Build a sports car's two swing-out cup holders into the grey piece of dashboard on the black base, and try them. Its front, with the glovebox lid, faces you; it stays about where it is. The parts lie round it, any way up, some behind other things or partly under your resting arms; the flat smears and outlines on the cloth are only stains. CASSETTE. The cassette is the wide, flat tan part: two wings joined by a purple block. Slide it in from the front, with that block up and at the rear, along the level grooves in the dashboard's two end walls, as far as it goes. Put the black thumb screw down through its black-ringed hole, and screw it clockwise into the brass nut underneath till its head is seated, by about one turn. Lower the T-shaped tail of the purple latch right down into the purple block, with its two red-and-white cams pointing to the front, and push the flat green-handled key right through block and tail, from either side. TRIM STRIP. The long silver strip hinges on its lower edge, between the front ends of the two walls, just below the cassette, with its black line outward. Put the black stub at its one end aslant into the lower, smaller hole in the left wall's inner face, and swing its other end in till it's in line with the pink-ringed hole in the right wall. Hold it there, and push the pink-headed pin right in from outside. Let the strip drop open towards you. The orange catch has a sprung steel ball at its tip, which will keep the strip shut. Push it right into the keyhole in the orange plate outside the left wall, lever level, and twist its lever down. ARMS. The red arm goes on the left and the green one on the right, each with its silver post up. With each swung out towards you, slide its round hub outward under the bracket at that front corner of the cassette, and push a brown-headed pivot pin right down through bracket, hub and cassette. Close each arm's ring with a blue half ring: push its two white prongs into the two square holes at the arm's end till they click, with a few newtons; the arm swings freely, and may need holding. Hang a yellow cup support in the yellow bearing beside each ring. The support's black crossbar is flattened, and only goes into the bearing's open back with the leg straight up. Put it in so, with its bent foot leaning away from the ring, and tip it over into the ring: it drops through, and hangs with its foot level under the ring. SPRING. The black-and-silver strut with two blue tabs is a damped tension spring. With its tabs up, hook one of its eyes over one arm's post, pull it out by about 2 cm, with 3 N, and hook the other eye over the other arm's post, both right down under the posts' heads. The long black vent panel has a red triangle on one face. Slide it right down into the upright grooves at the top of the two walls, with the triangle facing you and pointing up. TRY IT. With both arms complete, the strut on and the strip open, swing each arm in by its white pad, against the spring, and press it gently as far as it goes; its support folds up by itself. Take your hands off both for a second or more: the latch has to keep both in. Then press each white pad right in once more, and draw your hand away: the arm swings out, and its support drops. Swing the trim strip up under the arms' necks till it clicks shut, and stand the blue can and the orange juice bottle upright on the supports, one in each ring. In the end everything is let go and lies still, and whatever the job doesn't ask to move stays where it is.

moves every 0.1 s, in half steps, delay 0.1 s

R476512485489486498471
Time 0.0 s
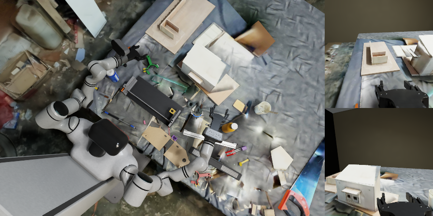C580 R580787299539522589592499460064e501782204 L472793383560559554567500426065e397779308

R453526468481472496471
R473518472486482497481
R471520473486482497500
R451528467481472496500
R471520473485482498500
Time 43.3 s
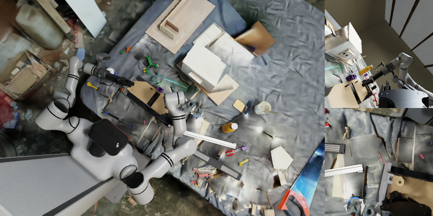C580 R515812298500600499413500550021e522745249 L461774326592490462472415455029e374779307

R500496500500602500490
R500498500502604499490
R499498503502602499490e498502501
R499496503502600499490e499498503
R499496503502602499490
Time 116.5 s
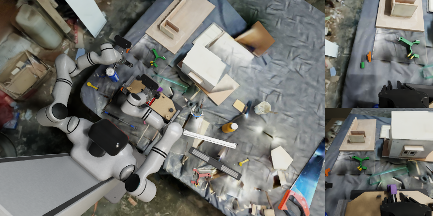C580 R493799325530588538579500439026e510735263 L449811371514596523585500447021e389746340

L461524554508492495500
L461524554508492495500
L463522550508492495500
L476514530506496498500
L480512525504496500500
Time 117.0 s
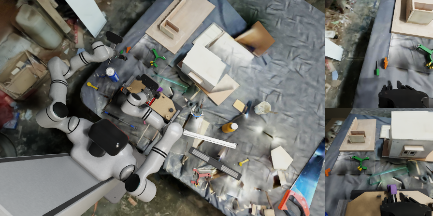C580 R493798325530588538579500439026e510735263 L440816384517594531588500453021e380749337

L483512525503496498500
L477512524503496498500
L485508521
L487508518502498499500
L491506513503496498500
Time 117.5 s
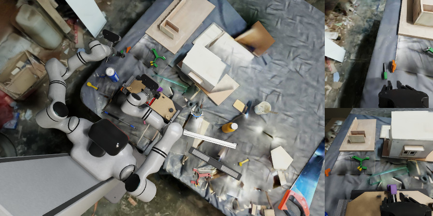C580 R493798325529588538579500439026e510735263 L436819390517593534589500454021e377750336

L490506511
L492506510
L493506512502498499500
L494504509
L496502505
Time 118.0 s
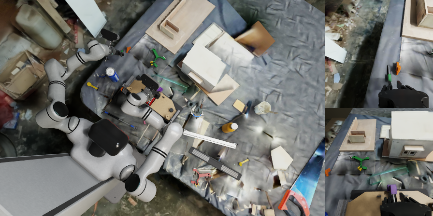C580 R493798325529588538579500439026e510735263 L434820393518592536590500456021e376751336

L498502501
hold
hold
L502514506500502500500
L505526511501504502500
L504528510499504503500
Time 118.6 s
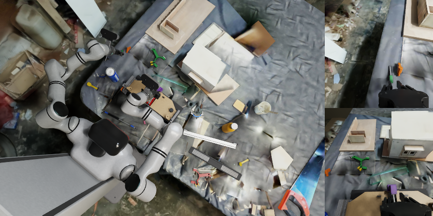C580 R493798325529588538579500439026e510735263 L434822394518592536590500456021e376752336

L509518506
L508514505
L507516503
L505516504
L505514504
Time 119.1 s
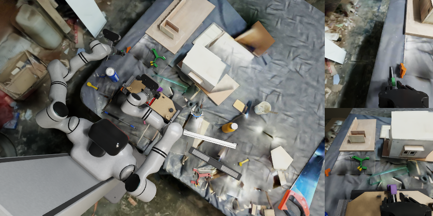C580 R493798325529588538579500439026e510735263 L435827396517592536589501455021e378753335

L505512504
L502510503
L504506502
L503504501500502500478
L502502499500502500478
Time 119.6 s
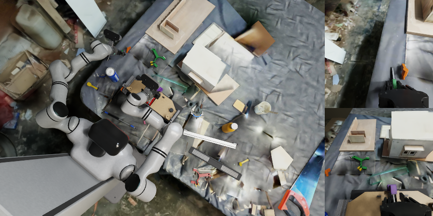C580 R493798325529588538579500439026e510735263 L435829397517592536589501454016e380754335

L501502497500500500489
L501502497500500500491
L499502498500500500491
L500500500500500500491
hold
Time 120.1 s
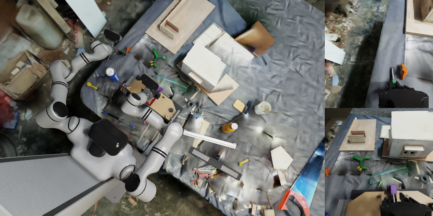C580 R493798325529588538579500439026e511735262 L435829397518592536589501454010e379754335

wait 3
R518494476498494501500 L499488498
R535486454498490504500 L499474498
R550484442496492505500 L501464502
R536490460498494504500 L502474503500502500491
R536490460497494502500 L507468496501512497491
R540488451498490504500 L512458490501520497491
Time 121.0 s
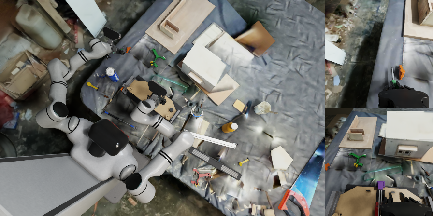C580 R500795315523589538584501446026e522735254 L436824397519592535587501452010e378751336

R549486443498492504500 L509454492501520497491
R535492458 L506468494499514498491
R517498482 L519472485500520496491
R504500495 L537470472500534496491
L552478462500538496491
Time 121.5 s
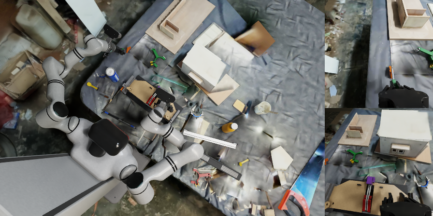C580 R507793306520590538586502450026e530734244 L440815393528591530576499435010e376748337

L558490461501536497491
L539496472501522497491
L541496471501522497491
L551496465501534497491
L541498471498524497491
